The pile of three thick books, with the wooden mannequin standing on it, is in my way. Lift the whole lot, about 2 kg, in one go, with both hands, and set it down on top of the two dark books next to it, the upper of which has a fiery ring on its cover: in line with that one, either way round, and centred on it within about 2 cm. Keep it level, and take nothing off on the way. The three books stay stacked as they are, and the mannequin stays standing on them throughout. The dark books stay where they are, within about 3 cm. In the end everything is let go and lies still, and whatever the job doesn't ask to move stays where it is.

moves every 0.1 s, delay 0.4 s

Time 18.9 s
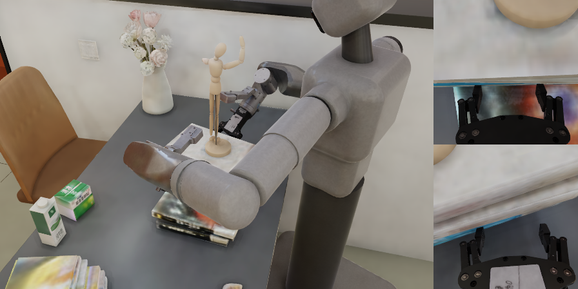C537 R502703514441560446433500574070e617682564 L484704469536573558586499448070e507627374

R497482468496493503500 L514488505505503499500e505494497
R496482468496493504500 L514489505505503498500
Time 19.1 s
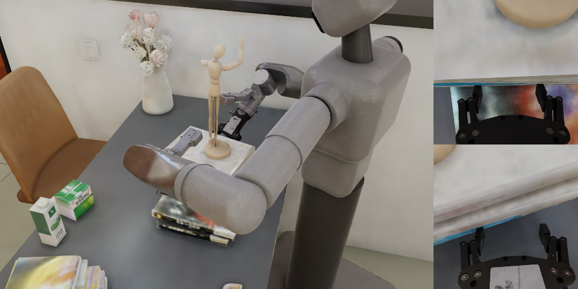C537 R501703511442561446432500573070e615682563 L484704466535573558587499450070e510627372

R496483465496492504500 L514488502505502498500
R496482462496492503500 L514488500505502498500
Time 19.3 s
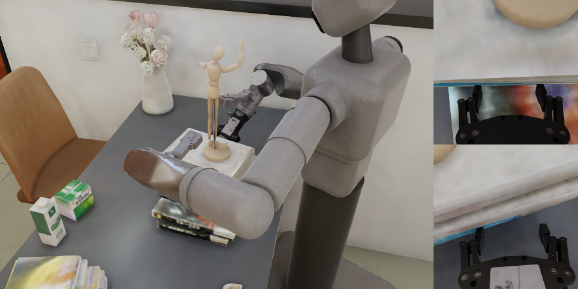C537 R500703509443561445430500572070e612682563 L483703463533574559588499452070e513628370

R496480462496492503500 L513489500505502499500
R496480461496492504500 L513489500505502499500
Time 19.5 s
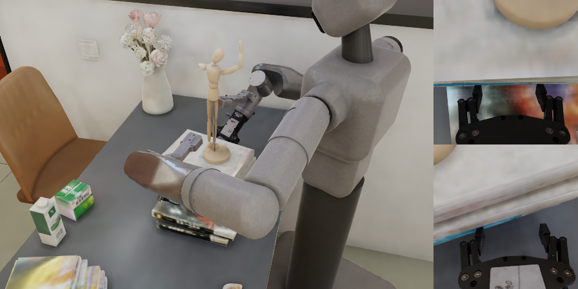C537 R499703507444561444429500571070e611682562 L483704461532574559588500453070e514627369

R496481461496491504500 L513489500505502499500
R497482463495492503500 L513488502505503499500e506493497
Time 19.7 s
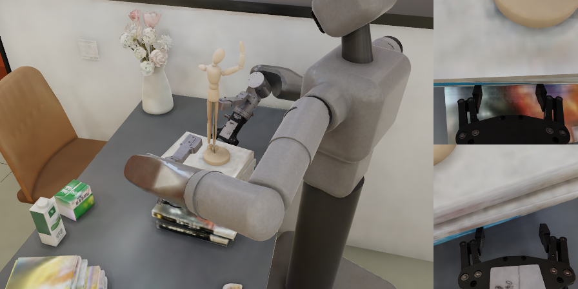C537 R499703504445562443428500570070e609682562 L483703459531574560589499454070e517627368

R497481463495492503500 L512488503505503499500e504491498
R497480462496493503500 L512489502505502498500
